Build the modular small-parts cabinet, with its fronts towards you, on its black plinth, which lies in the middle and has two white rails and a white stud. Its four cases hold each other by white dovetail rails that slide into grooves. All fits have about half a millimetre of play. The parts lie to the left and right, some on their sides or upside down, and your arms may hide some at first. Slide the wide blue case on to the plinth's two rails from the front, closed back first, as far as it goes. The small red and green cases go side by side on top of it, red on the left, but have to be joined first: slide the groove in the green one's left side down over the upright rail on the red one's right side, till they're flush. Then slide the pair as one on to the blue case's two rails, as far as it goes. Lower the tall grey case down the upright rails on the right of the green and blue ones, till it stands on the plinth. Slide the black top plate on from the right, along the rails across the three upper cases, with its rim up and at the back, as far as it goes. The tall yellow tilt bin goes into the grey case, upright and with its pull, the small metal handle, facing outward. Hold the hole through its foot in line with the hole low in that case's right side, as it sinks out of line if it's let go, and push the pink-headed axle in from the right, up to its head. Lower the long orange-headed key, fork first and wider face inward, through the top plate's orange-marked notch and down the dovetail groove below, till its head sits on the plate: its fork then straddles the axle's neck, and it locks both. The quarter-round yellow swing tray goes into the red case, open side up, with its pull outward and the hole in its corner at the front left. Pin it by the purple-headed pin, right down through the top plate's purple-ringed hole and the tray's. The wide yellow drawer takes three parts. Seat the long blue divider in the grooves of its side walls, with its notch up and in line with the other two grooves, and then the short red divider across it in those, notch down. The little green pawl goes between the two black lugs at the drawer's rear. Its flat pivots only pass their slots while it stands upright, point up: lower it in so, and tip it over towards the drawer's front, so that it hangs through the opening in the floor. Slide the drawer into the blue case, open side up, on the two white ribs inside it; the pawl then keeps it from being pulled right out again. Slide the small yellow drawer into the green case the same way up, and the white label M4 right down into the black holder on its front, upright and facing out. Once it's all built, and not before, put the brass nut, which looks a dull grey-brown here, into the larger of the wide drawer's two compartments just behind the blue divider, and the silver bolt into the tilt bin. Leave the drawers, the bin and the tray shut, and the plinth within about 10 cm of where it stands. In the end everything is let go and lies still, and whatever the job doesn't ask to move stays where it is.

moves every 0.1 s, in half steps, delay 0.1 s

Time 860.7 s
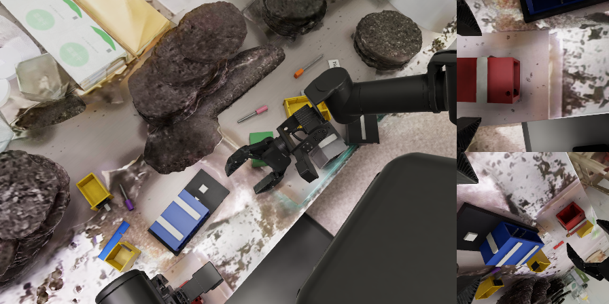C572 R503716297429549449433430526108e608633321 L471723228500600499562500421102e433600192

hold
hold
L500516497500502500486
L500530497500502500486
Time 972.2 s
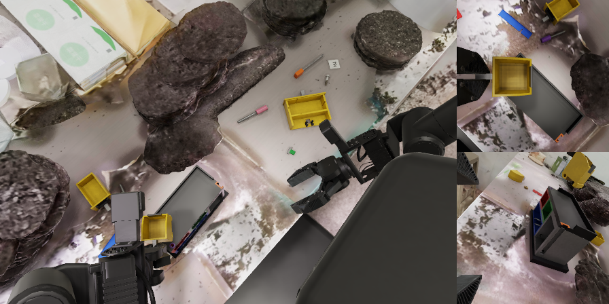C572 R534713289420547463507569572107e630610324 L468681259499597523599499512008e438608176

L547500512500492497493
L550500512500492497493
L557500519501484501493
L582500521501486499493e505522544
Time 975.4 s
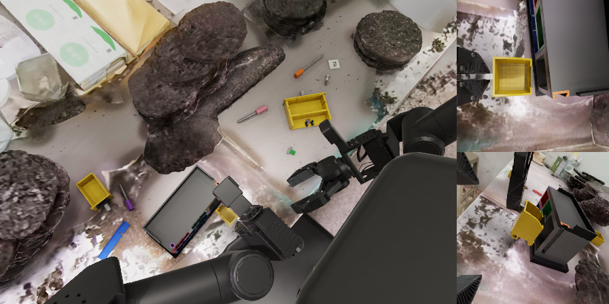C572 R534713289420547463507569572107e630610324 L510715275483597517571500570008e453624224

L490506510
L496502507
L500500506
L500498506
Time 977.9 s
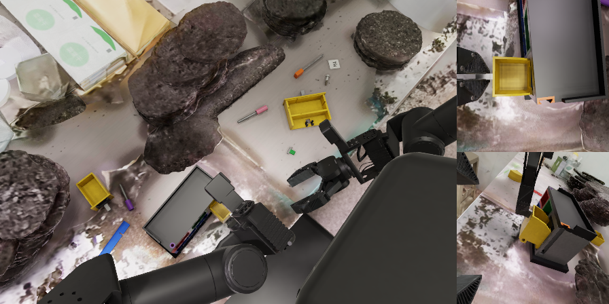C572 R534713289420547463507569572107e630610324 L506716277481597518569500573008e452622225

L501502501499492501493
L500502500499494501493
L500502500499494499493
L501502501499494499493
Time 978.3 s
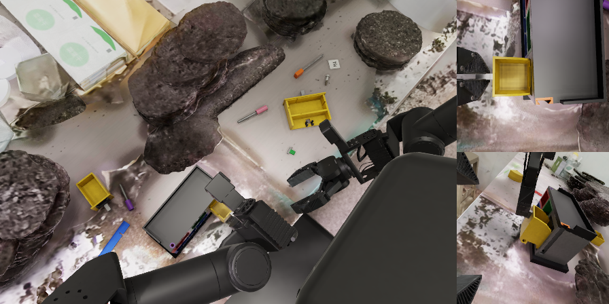C572 R534713289420547463507569572107e630610324 L506716278481597517565500576008e453623226

L500500503500492500493e506498511
L496500504e503494514
L492502506
L493502504
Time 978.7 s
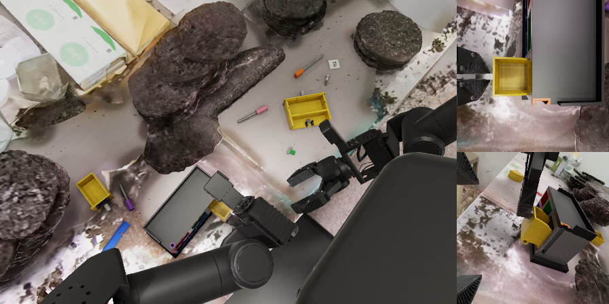C572 R534713289420547463507569572107e630610324 L506716279480597516563500578008e454623227

hold
hold
hold
L492502506
L486502512
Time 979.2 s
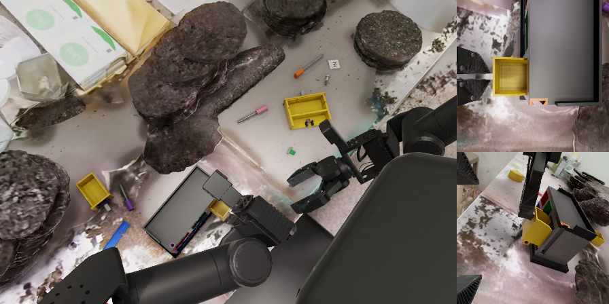C572 R534713289420547463507569572107e630610324 L505716280480597516563500578008e454622227

L482502516
L482502516
L483502512
L486500512
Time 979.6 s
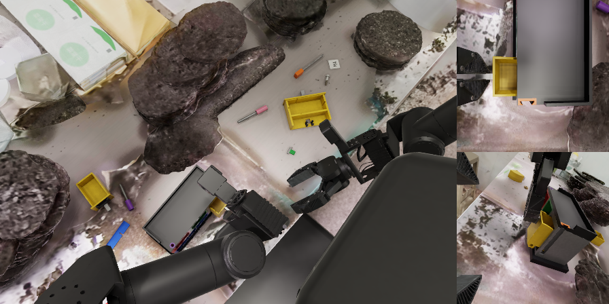C572 R534713289420547463507569572107e630610324 L502717282480597516563500578008e453621227

L487500510
L487500510
L485500510
L486500512
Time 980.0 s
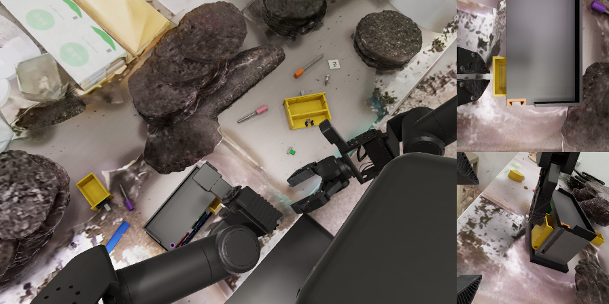C572 R534713289420547463507569572107e630610324 L500717284480597516563500578008e452620227

L486500512
L489500509
L492500506
L493500504
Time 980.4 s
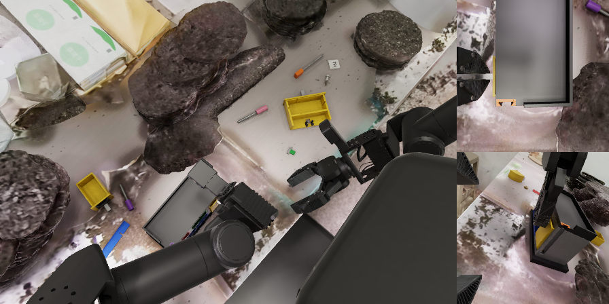C572 R534713289420547463507569572107e630610324 L498717286480597516563500578008e452619227

L493500504
L492500506
L496500504
hold
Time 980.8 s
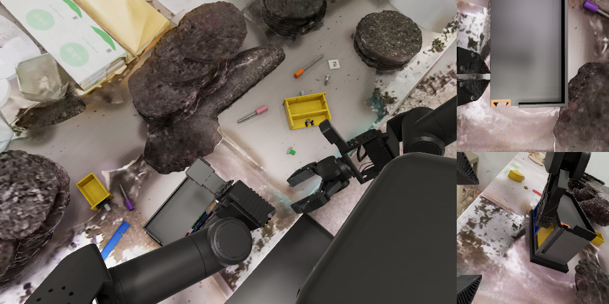C572 R534713289420547463507569572107e630610324 L497717287480597516563500578008e451619227

hold
hold
R499504530510494498478
R498510559521486495478
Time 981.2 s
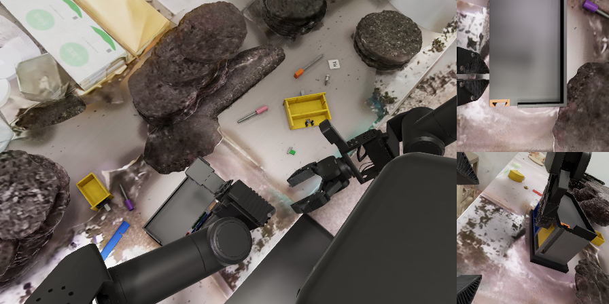C572 R535714290421548462506568573104e630610325 L497717287480597516563500578008e451619227

R493508565523488497482
R490508565523488497470
R494512569523486494477
R493508568521488495483
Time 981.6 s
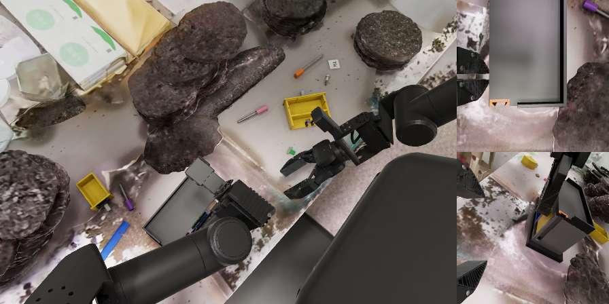C572 R534717303427557463501555583069e628607327 L497717287480597516563500578008e451619227

R490506565523488497490
R493510568524484495495
R491506564520488497500
R491506567520488497500
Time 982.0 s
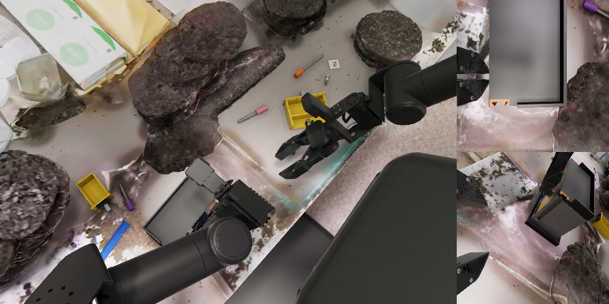C572 R533719316432565465494542591061e626606330 L497717287480597516563500578008e451619227

R494510569523482494500
R488506564520486497500
R487504562520486497500
R493512565520482494500
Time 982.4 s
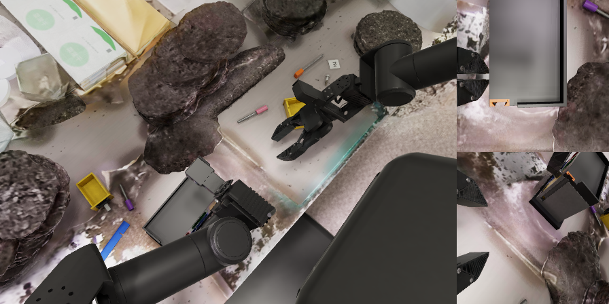C572 R533721328439573467484529594061e623606331 L497717287480597516563500578008e451619227

R488506564518486495500
R488506564518484495500
R491508567518480493500
R488506564515486496500
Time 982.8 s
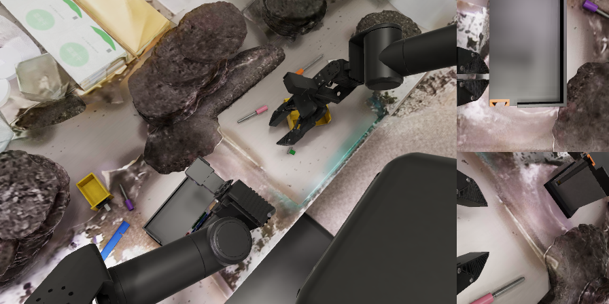C572 R533724341448580470472517594061e619608333 L497717287480597516563500578008e451619227

R487506562517484497500
R491510561517482494500
R490506557515484496500
R492502531508492497500
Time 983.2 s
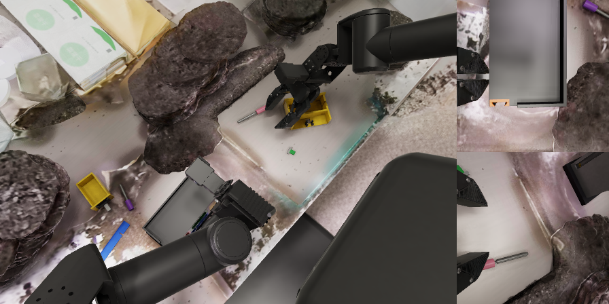C572 R531725354454585474461507592061e615610334 L497717287480597516563500578008e451619227

R495504523506494497500
R496506524507490498500e489516497
R496506527507492498500e489516497
R496504521504494499500
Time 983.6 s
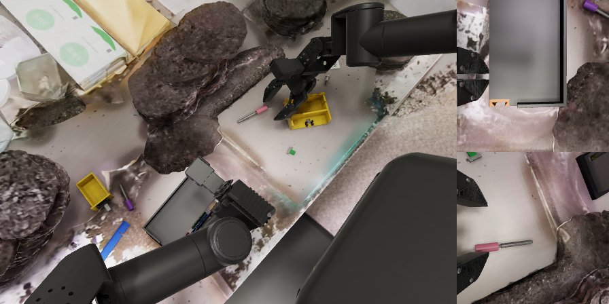C572 R531726359457587476456503590061e612612335 L497717287480597516563500578008e451619227

R497504514504494499500
R493502516506496500500
R496502513504496499500
R497502511504496499500
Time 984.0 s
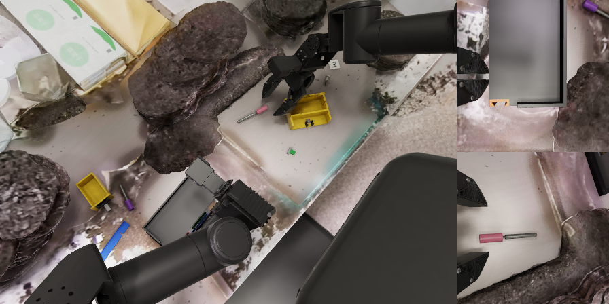C572 R531727362459588477453501588061e610613335 L497717287480597516563500578008e451619227

R497502511503494500500
R497504506
R499504501
hold
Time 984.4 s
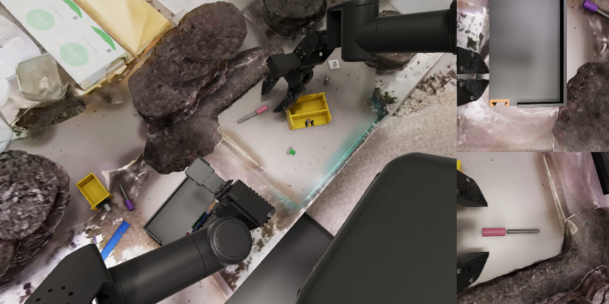C572 R531727364460589478451500587061e609614335 L497717287480597516563500578008e451619227

hold
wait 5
R497504500501502499478
R496508499501502499478
R489516495500500500477
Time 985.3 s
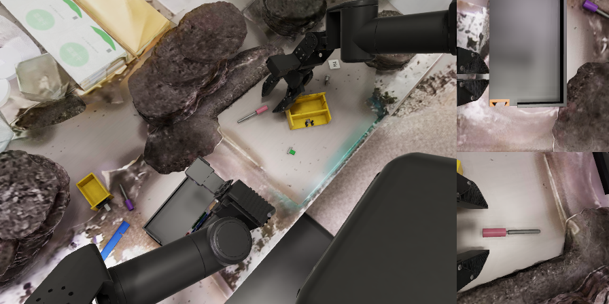C572 R530728364460589478451500587045e608615335 L497717287480597516563500578008e451619227

R487522493500502500487
R489520495500502500493
R494514497
R499514499
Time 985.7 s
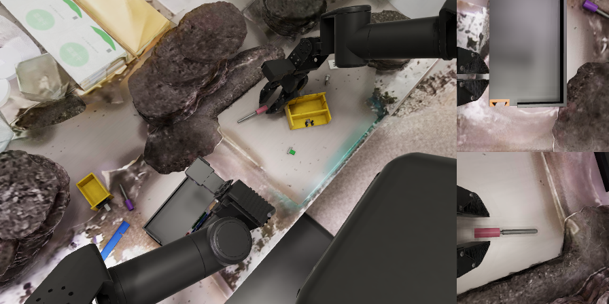C572 R528731363460589478452500588033e605617334 L497717287480597516563500578008e451619227

R497514497
R496514496
R494514494
R496516496
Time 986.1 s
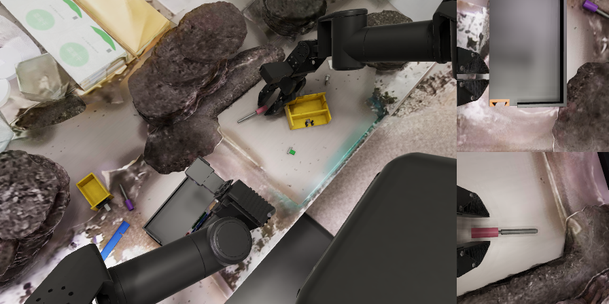C572 R527734362460589478452500588033e604619334 L497717287480597516563500578008e451619227

R497510497500500500467
R501504499500500500467
R503502500500502500478
R503502500500502500487
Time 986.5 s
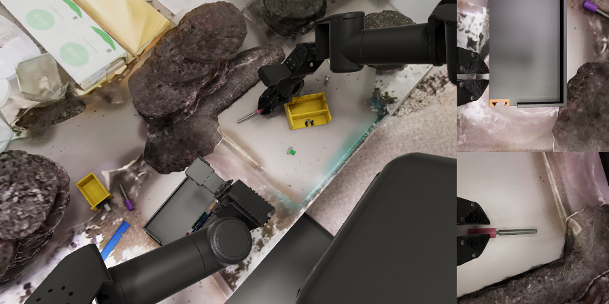C572 R526735362460589478452500588014e603620334 L497717287480597516563500578008e451619227

R503502500500500500487
R503502500500500500487
hold
hold
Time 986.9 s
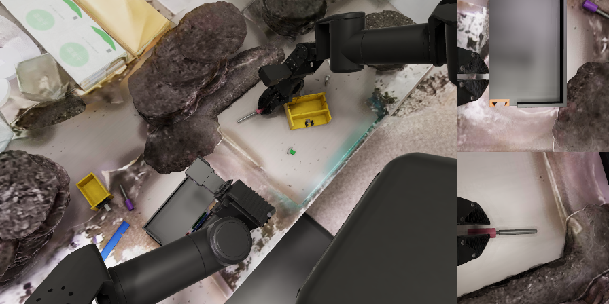C572 R526735362460589478452500588014e604619334 L497717287480597516563500578008e451619227

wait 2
R494486477500496500490
R489470456500490500490
R479472438499484501490
R478484434499482501490
R478488440499484501490
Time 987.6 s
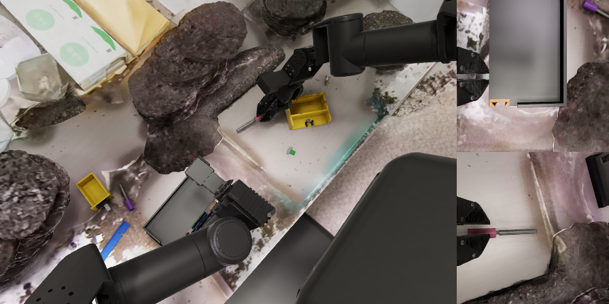C572 R524731351462589473444501583014e606617334 L497717287480597516563500578008e451619227

R478486442499484501490
R476486438500482503490
R475488440500484503490
R478488440499486501490
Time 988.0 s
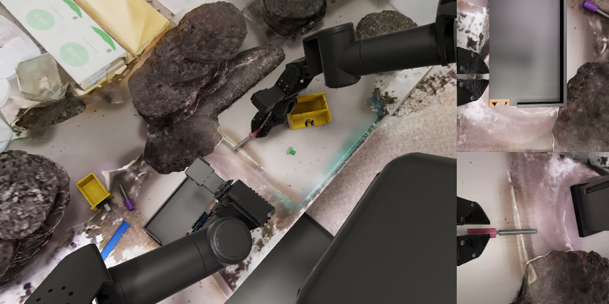C572 R520729338465588469435501576014e606617334 L497717287480597516563500578008e451619227

R475486437499484501490
R474486438497484503490
R475488442499484504490
R481492451500486503490
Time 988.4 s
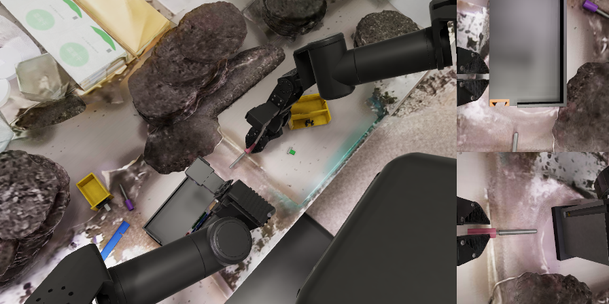C572 R516727327467587464427500568014e605618334 L497717287480597516563500578008e451619227

R481492454499490501490
R484494465500492500490
R487494473500492500490e497512494
R488500480e497514492
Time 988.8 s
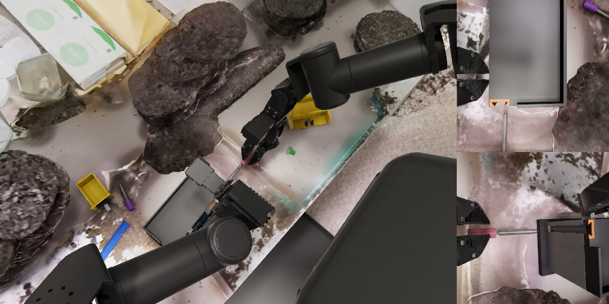C572 R513727319470587462422500563014e604619334 L497717287480597516563500578008e451619227

R487504485
R488506486
R489506492
R490506490
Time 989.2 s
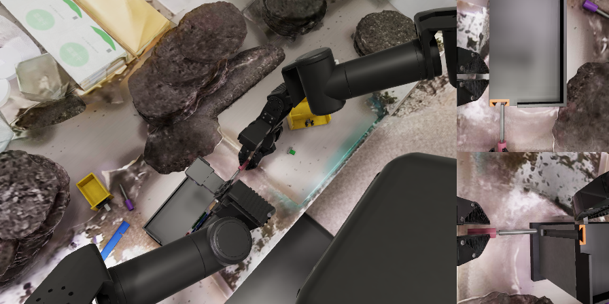C572 R511728316470587461422501563014e603621333 L497717287480597516563500578008e451619227

R493508490
R494506492
R496504496
hold
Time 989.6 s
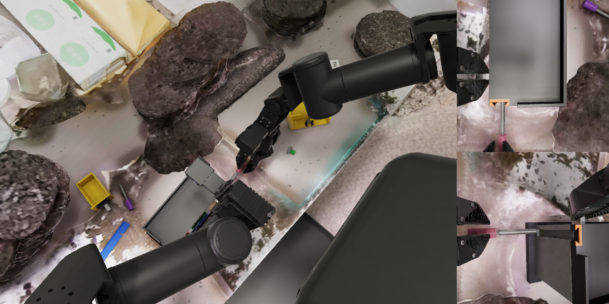C572 R510729315469587461422501563014e602622332 L497717287480597516563500578008e451619227

hold
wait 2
R496498499
R491494497
R493494496
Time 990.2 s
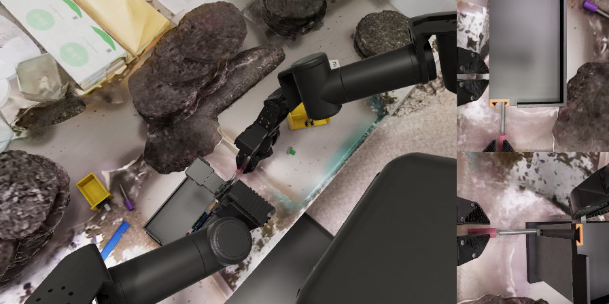C572 R510729315470587462422501563014e601623332 L497717287480597516563500578008e451619227

R494494497
R497496500
R497496500
R497496500
hold
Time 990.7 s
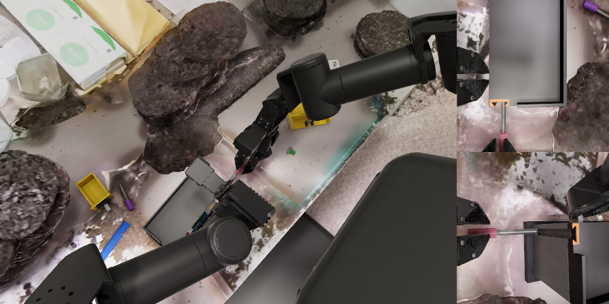C572 R509728314470587462422500563014e601623332 L497717287480597516563500578008e451619227

hold
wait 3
R499498501497500500490
R497498500
R496500501
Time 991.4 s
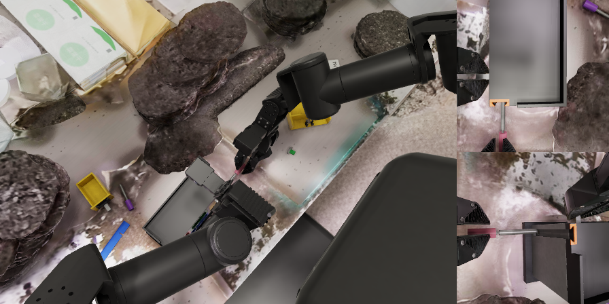C572 R509728314470587461422501563014e601623332 L497717287480597516563500578008e451619227

R496500499
hold
R497500500
R497500497
R496500496
R496498496
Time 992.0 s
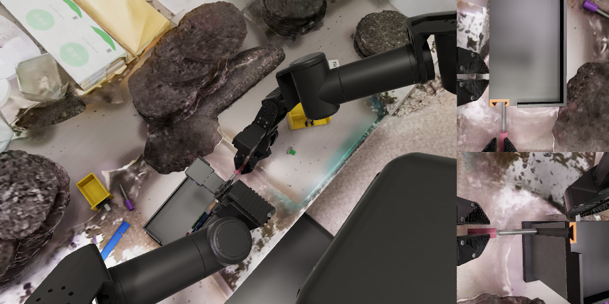C572 R509728314470587461422501563014e601623332 L497717287480597516563500578008e451619227

R496500496
R497500497
hold
R499502499
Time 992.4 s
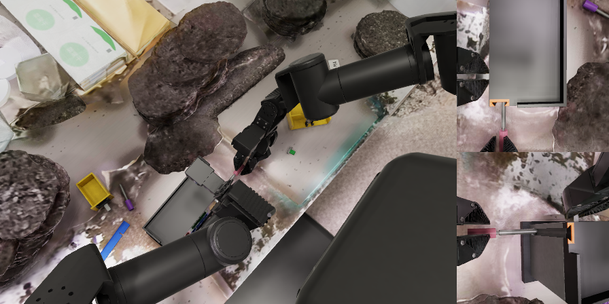C572 R508728313470587461422501563014e600623332 L497717287480597516563500578008e451619227

hold
R497504497
R497504497
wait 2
R499500496
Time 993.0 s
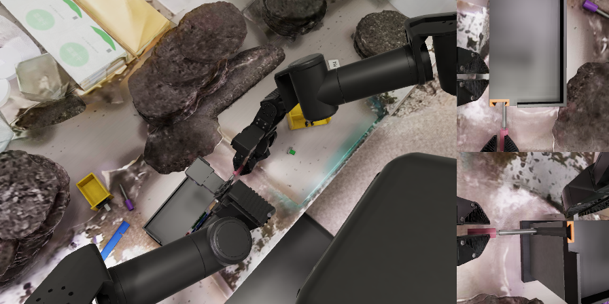C572 R508729313470587461422501563014e600623332 L497717287480597516563500578008e451619227

L500502500
L500504500
R499498496 L497502500
R499500496 L496498501
R499500496 L500498500
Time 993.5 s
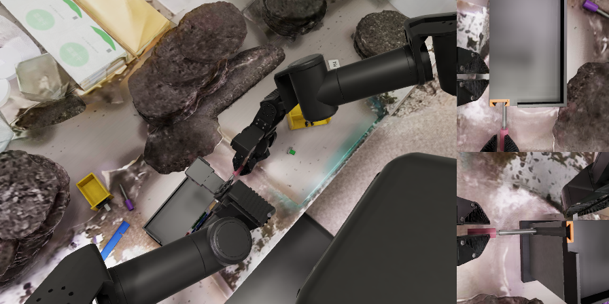C572 R508728313470587461422501563014e600623332 L497717287480597516563500578008e451619227

R499500496 L501500499
R496498493
R491498489 L500500500
R493498490
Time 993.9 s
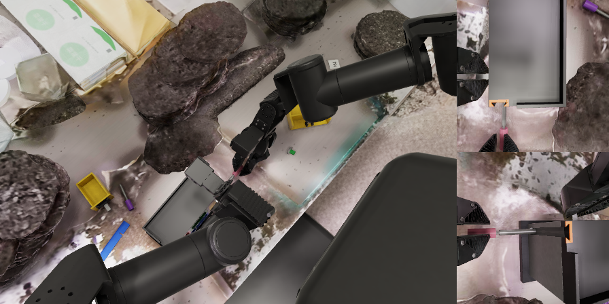C572 R507729312470587461423501563014e600624332 L496717287480597516563500578008e451619227

R496498493
R497498494
R497498494
R497498494
R497498497
R497498497
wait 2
R494498492500500500506
R490498487
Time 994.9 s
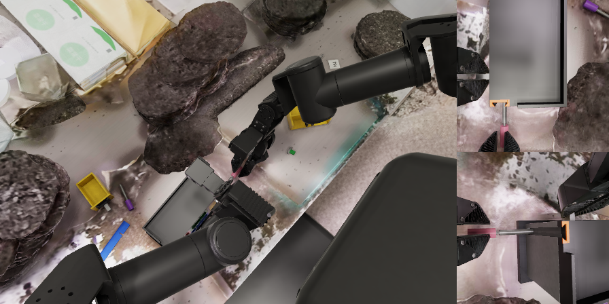C572 R507729311470587461423501563014e599624332 L497717287480597516563500578008e451619227

R490498487
R494498492
R494500492
R493500490
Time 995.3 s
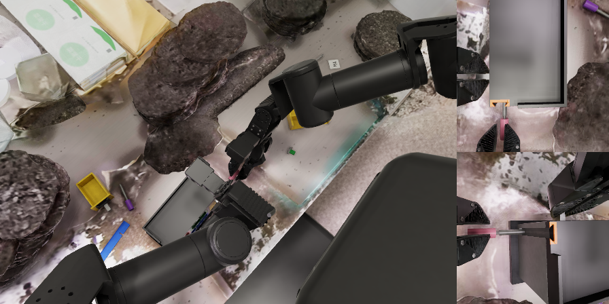C572 R504728309470587461422501563014e598625331 L497717287480597516563500578008e451619227

R497500494
hold
hold
hold
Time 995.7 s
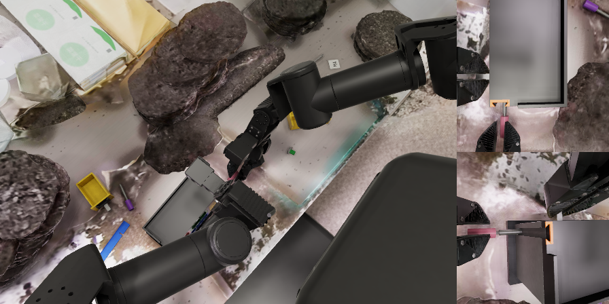C572 R504728308470587461423501563014e597625331 L497717287480597516563500578008e451619227

R494500492
R488500483
R484500479
R484500479500498503500
R484498479
